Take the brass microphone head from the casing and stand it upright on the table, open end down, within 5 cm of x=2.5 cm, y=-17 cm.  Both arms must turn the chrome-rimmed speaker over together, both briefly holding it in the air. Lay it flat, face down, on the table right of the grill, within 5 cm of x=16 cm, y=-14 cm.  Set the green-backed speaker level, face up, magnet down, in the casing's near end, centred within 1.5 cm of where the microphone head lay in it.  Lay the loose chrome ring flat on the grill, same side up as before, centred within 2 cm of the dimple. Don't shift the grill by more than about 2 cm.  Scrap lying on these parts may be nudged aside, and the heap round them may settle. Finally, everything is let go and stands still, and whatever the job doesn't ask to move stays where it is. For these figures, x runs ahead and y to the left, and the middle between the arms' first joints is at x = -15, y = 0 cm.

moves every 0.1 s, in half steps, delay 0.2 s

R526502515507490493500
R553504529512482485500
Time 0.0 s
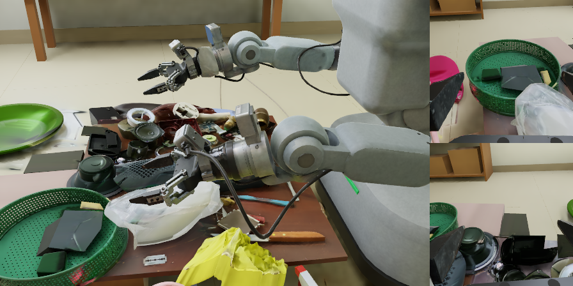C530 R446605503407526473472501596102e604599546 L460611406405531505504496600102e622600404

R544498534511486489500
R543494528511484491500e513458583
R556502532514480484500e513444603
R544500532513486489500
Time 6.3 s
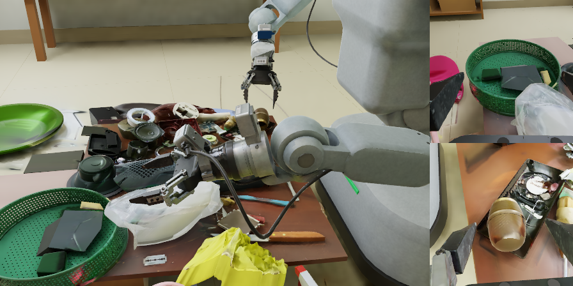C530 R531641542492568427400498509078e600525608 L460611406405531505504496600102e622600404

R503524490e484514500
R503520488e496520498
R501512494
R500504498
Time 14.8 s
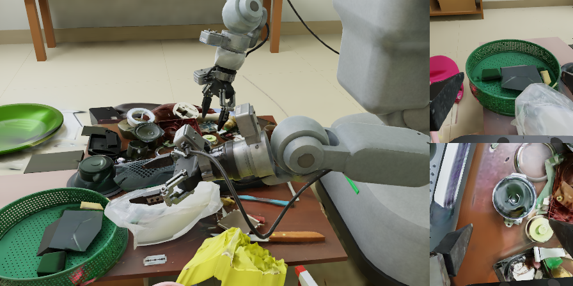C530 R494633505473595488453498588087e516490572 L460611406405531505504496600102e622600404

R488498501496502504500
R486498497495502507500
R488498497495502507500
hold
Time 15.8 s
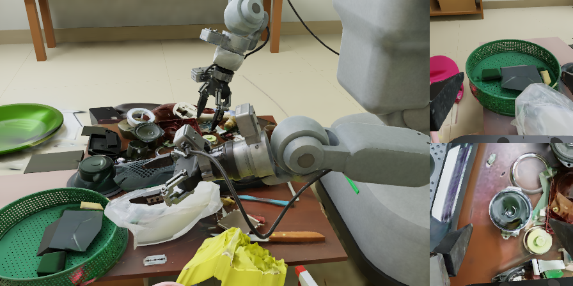C530 R490634504467593483455500589087e516493574 L460611406405531505504496600102e622600404

R476562499502502500500 Le501490454
R480546498
R485530495
R487522495
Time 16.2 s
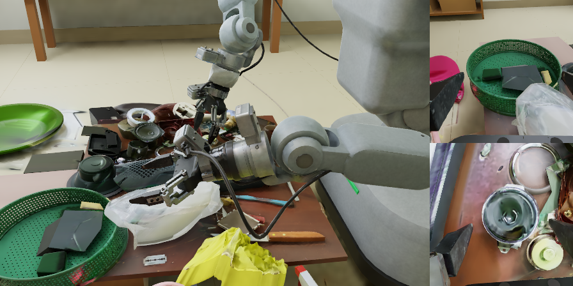C530 R487645504467593484455499589087e511501570 L460611406405532505504497600102e622599400

R487522493 Le500490458
R489512495 Le500490460
R496504498
R498500498500500502469
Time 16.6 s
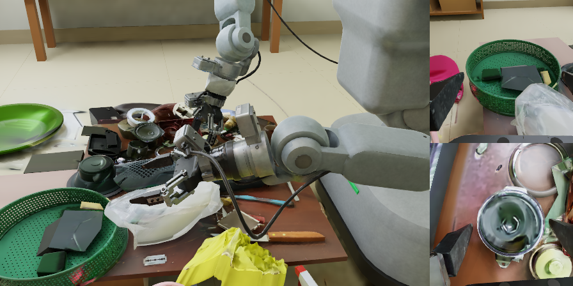C530 R485650503467593485455499590087e509505568 L460611406405531505504496600102e622598397

R498498498500500502469
R500498498500500500479
R500500498500500500486
R498500498500500500486
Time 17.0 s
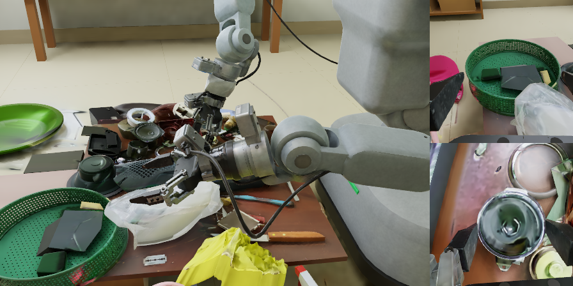C530 R485651503467593485456499590071e508505567 L460611406405532505504496600102e622598396

R498500498500500500486
R502470498
R504442496
R503432492496500500490e534462539
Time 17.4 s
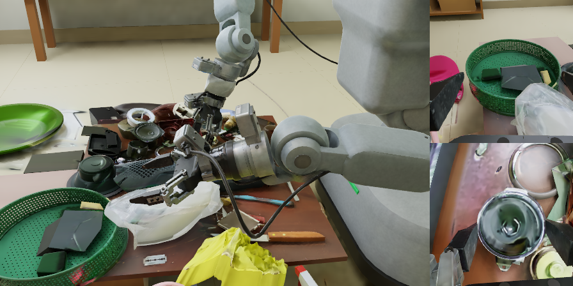C530 R485650503467593485456499590071e509504568 L460611406405532505504496600102e622598395

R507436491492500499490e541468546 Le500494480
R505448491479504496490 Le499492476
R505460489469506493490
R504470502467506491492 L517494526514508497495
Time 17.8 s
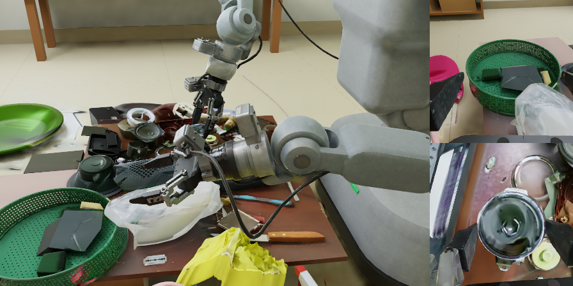C530 R486637501468592480456504590068e516498575 L460611406405531505504496600102e622597393

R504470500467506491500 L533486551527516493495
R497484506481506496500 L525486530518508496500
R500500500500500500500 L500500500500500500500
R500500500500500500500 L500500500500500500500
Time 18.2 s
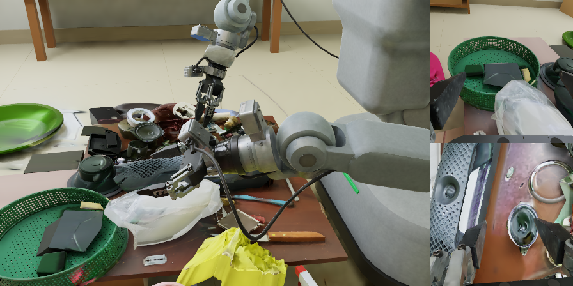C530 R487631499472587460460527588057e528498588 L464609412407533515511485598098e624596393

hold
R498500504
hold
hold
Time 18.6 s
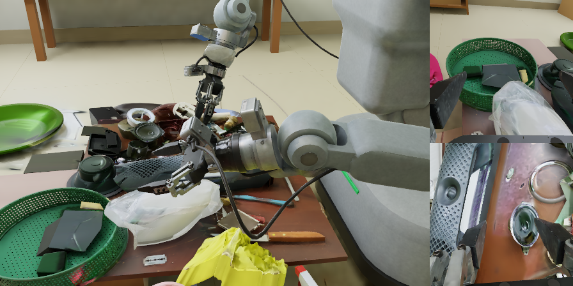C530 R487631499472587459460528587057e529498589 L464608413407532515511485598097e624596393

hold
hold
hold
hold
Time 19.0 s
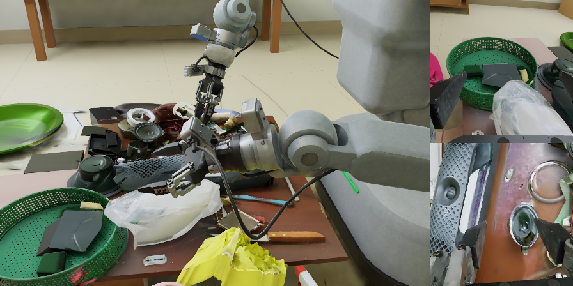C530 R487631499472587460460528587057e529498589 L464609412407533515511484598097e624596392

R500502504495514492500
R503506508493528487500
R503508510492532485506
R505508508492530483506
R503506508490530485507
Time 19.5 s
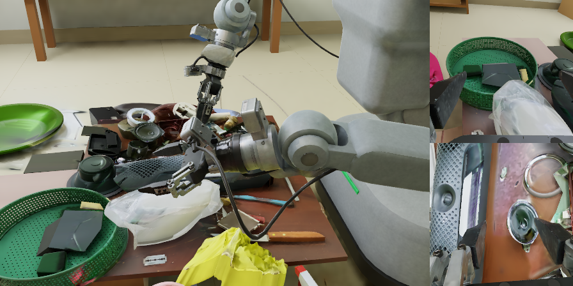C530 R487632501472587460474533591058e530500590 L464609412407533515511484598097e624596392

R501506510490532485500
R505508510492532483506
R503508508492530485500
R501508508492530485506
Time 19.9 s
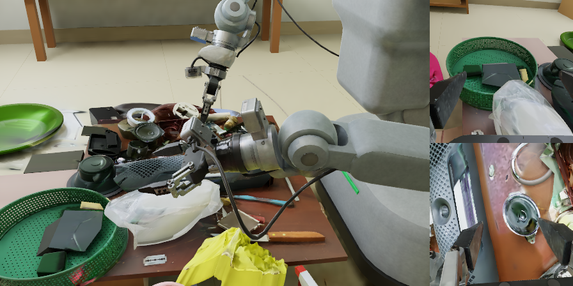C530 R489633503474588460501541591065e533502593 L464609412407533515511484598097e624596392

R503508510492532485500
R501506510490532485506e526530521
R505508510490530483500e529534523
R505508510490532483506
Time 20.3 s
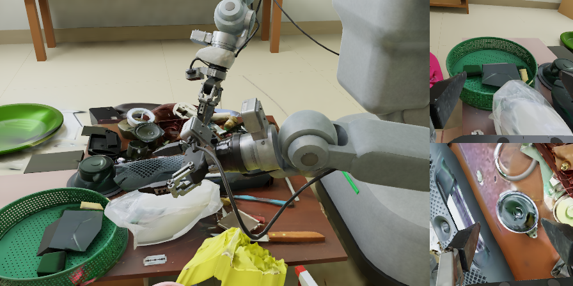C530 R489634504475589461527545585072e535505595 L464609412407533515511484598097e624596392

R503508508492532485500
R503510510492530485506
R503508508492530483500e570590537
R503504506495520490500e551564525
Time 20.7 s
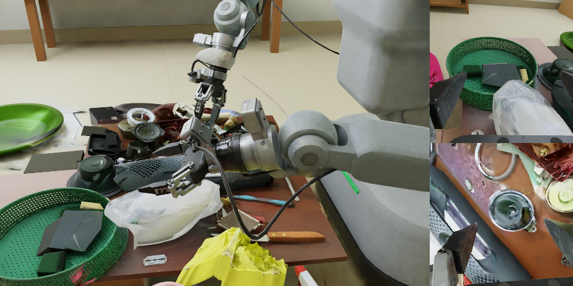C530 R490636506477589461551546573078e540511599 L464609412407533515511484598097e624596392

R500498500496508496500e521524510
hold
hold
hold
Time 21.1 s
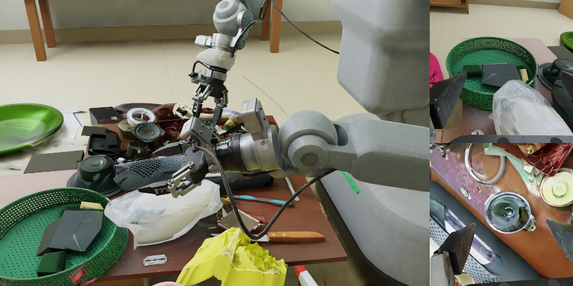C530 R490637507477589460561545566081e548521603 L464609412407533515511484598097e624596392

hold
R497528486496496502500
R491554473494490505500
R498546482496492502500
R497534490e462496480
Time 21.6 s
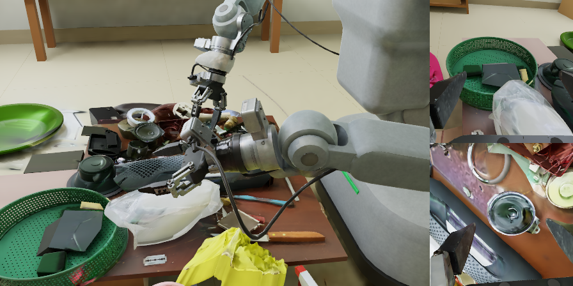C530 R489640505477588458559547566081e546522602 L464609412407533515511484598097e624596392

R493534487498496502500e453494475 Le498494482
R490532485 Le500492478
R491530491
R497518494
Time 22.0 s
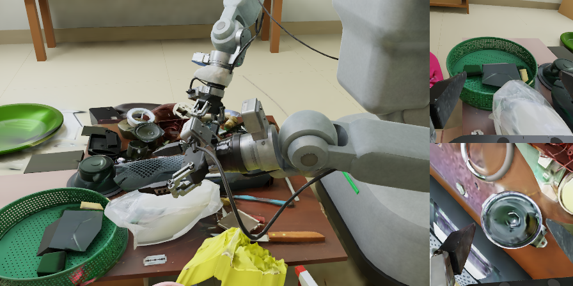C530 R488647501477586455556550567081e538523598 L464609412407533515511484598097e624595391

R500508500
R500502500500500500475
R502500500500500500475
R502500498500500500483
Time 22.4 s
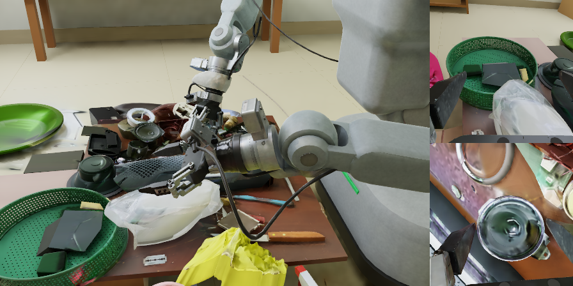C530 R487650500477586455555549567078e535524596 L464609412407533516511484598097e624595390

R502500498500500500486
R502500498500500500486
R502500498500500500486
R504472496 L517492524514508497495
R506444495 L533486551527516493495
R499454494 L525490530517510494500
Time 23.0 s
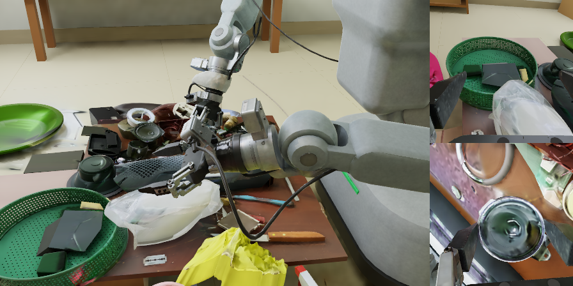C530 R488649500477587456556549567071e536524596 L465608414407533517512482598097e625595389

R499452490496500504490 L525492528517510494494e514486480
R503442492494500505490 L535486547527514493495e517482474
R497456492494500505490 L525494530515510494500
R497462490485500512490 L525494532517512494494
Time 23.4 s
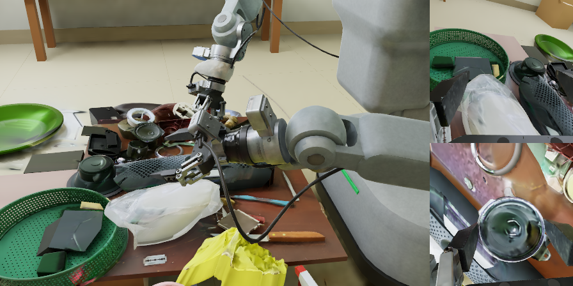C530 R489640500476586455555550567071e540521599 L470605423411532532520464591090e627593388

R499456492476502521490 L535488547527516493495
R506476499485502514490 L525494528515508494500e511482471
R510476495485500512490 L525494530517510494494e508478461
R501458490476500521490e538488514 L538488552527518493494
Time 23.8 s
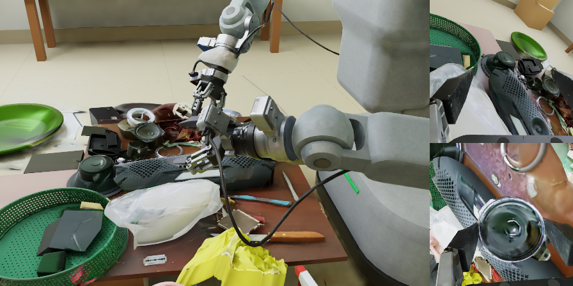C530 R488632498468578446550562560071e549519603 L476602431416530545526450583084e629591385

R506476499485502512490e523488508 L526498534517510494500
R506474497485502512490 L525500530517510492494e503482472
R499454490476502523490 L537490548527516491495e502476462
R504474500485502514490 L527500531515510494500
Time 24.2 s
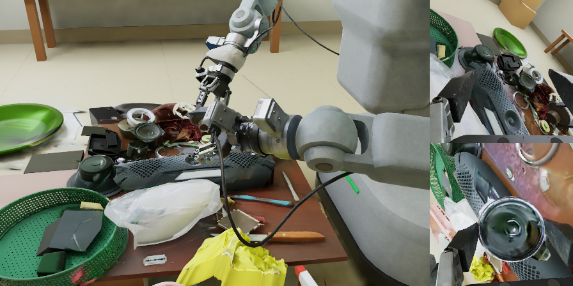C530 R489626497460567437543574551071e555518606 L482599439421525556531437571078e630588381

R508478499485502512490 L526500534517510494494
R501456492476502521490e504494502 L535492549527516491494e497484474
R504480502485502512490e496492498 L526500534519510492500e492480463
R500478500485500514490 L523500532517510494494
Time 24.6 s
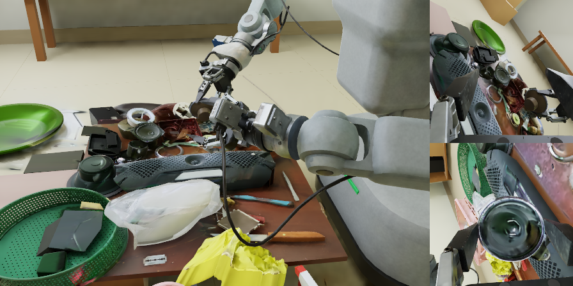C530 R489617494451550429533586539071e559518607 L488596447428517567535425556072e631586376

R497456494476502523490 L533490549527516493495
R504458496474502523490 L535496561529518491492e483502490
R506462495476502523490 L527500562529516491495e475504489
R504464496478502520490e448506481 L520506560523516492493
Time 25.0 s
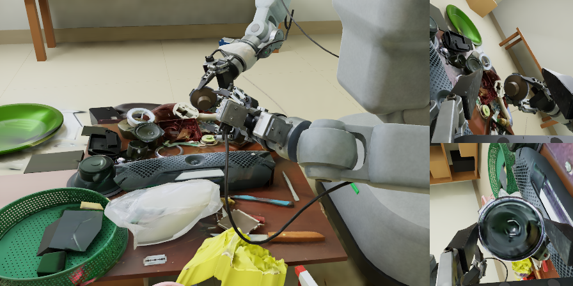C530 R489609493445531423521595524071e557518606 L494593456436508576536415538065e629584373

R506472495482500516490e444504480 L511512551519512494500
R502478498485500514490 L507508544516508496500
R498488500493502509490 L504510524508504495500e480500486
R500490500495500507490 L504506520508504497500e478494478
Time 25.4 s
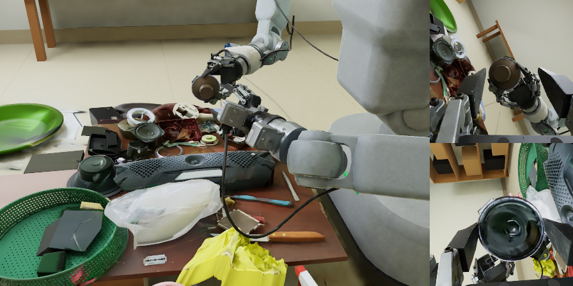C530 R490601492441510420507599508071e549520603 L498593468444497583535408520058e624586373

R498482498491500509490e470504485 L504508522506506497500
R498484498491500509490e464504484 L504508522508506497500
R502490498495500507490 L502504516508504497500
R498492500494500505490 L502508516506502497500
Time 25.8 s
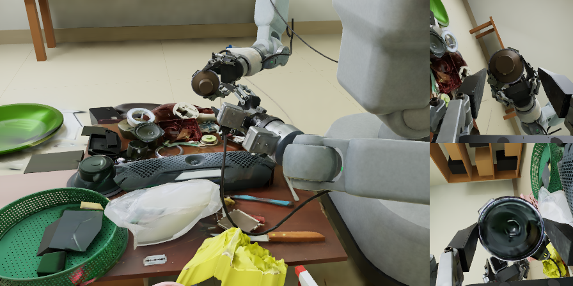C530 R490598492440502420502600501071e544521601 L499594472447493584533407514057e621587371

R500492498494500505490 L502504516506502499500e485500492
R498488498495500507490 L501504514506502499500e480498486
R498488498495500507490 L503508514504504498500
R496494500e485502492 L503506510
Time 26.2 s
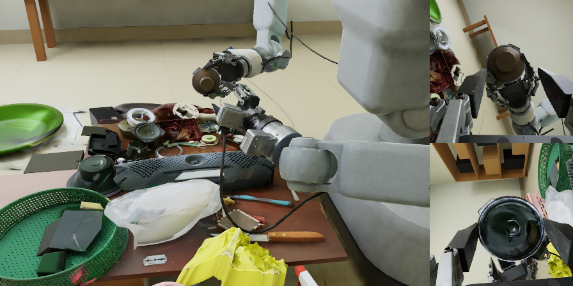C530 R490596491440497420498600497071e541523600 L499594476448490585533406509057e619588372

R498498500e489500493
hold
hold
R498496500
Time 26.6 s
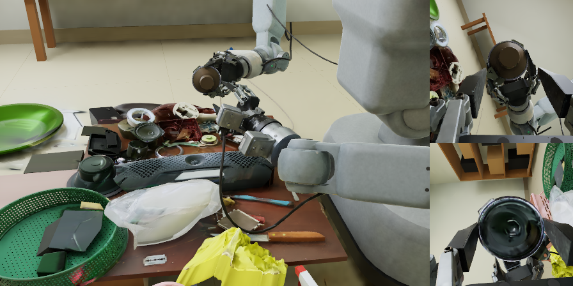C530 R490596491440494420497600495071e539523599 L500595477449489586532406507057e617588371

R498496500
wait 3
L488498519502498500500
L477496535
L480496536504496502500
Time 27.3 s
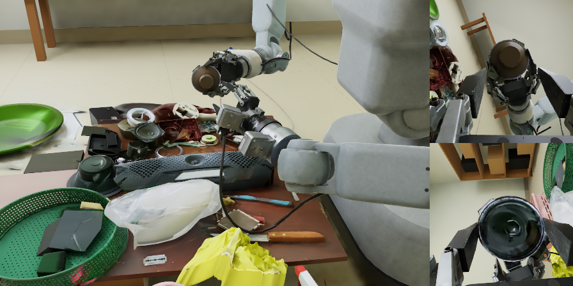C530 R490595491440494420496600495071e540523599 L499595478449489585532405507057e617589372

L488498517
L492502515
L488500515e484506504
L490500519
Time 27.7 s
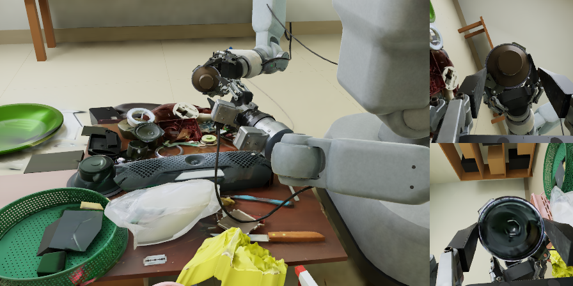C530 R490595491440494420496600495071e540523599 L496594483448487584532405505057e615593377

L492500515
L495500509
L495500509
L493502511
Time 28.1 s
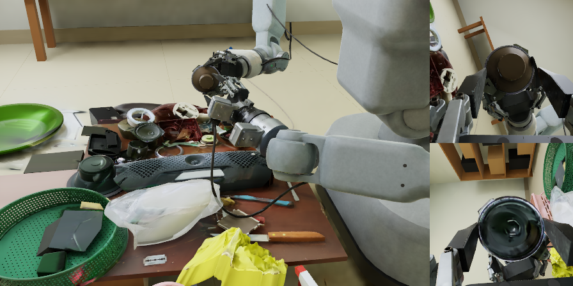C530 R490595491440494420496600495071e540523599 L494594487448486584532405505057e612594379

L493500513
L493502511
L497502506
hold
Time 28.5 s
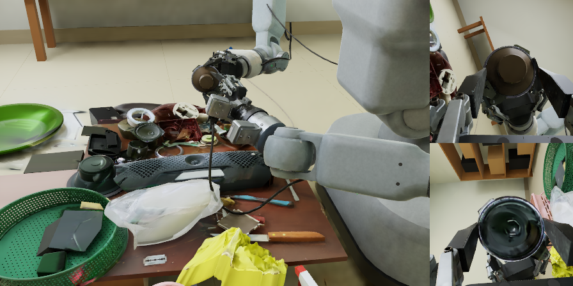C530 R490595491440494420496600495071e540523599 L493593489448487584532405505057e611595380

L498502498500498500461
L498502498500498500461
L500502500500500500472
L502502500500500500486
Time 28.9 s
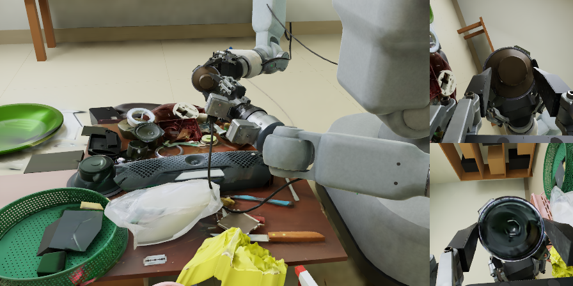C530 R490595491440494420496600495071e540523599 L493593489447486584532406505039e611595381

L502502500500500500486
L500502500500500500486
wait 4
R500500500500502500522
R500500500500502500522
R500500498500500500517
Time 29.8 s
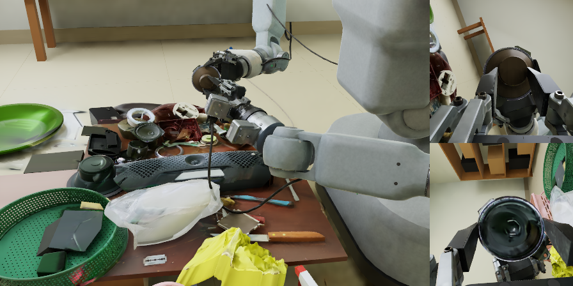C530 R490595491440494420496600496073e540523599 L493594489447486584532406505032e611595381

R500502500500500500505
hold
hold
hold
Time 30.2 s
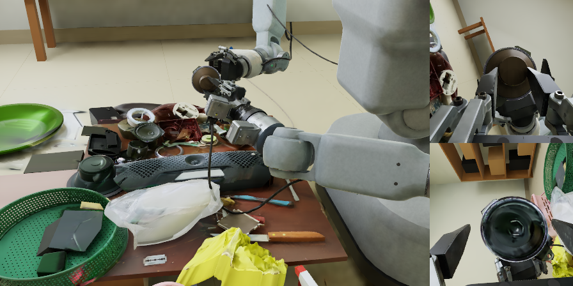C530 R490595491440494420496600495092e540523599 L493594489447487584532405505032e611595381

R517504524
R535506549
R524510540
R507512529508500499500 L505514506486504503490
R504514534514496501500 L509528511471510507490
R498522538524498501500 L511530511467512508490
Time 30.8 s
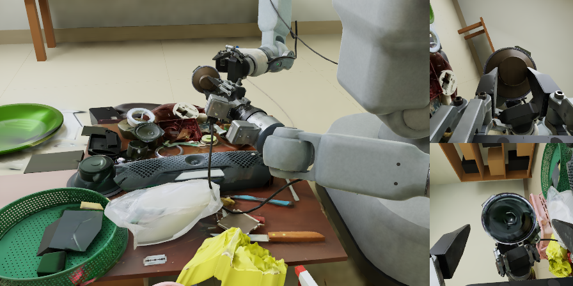C530 R495596497440495420496600496092e546521602 L493595490448488584533406507032e610595380

R489522531530498501500e561466524 L509528511469512509490
R485516526528496501495e571474523 L511530511467512510490e458484462
R480516524528496503495 L509532509467512510490e454480461
R478518524530496503494 L511528513467514510490
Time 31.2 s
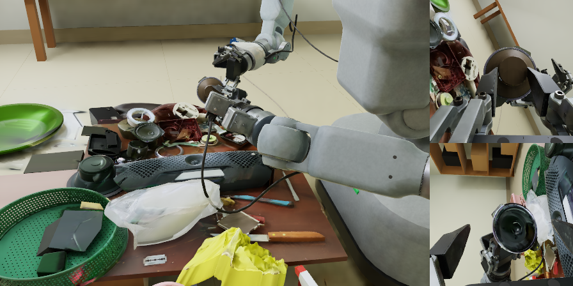C530 R494602504443510419496599515092e557517606 L495602492455506589538411525032e605593375

R478516524530496503500 L509530513467514508490
R474514525528498503500 L509528511469512509490
R472512523528496503500 L509530511467512510490e443478472
R476514523530496503495 L511532511467512510490e434474469
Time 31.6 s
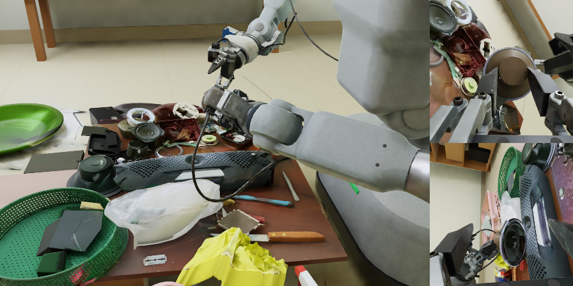C530 R491608510446529421494593538086e576518610 L498610495463526589546422542032e596590370

R476516523531496505495 L509528511467514512490
R482518520528494503495 L511532513467514510490
R482520522530494501500 L507528513469512509490e435486497
R482522524530496503500 L510526515469512509490e429480495
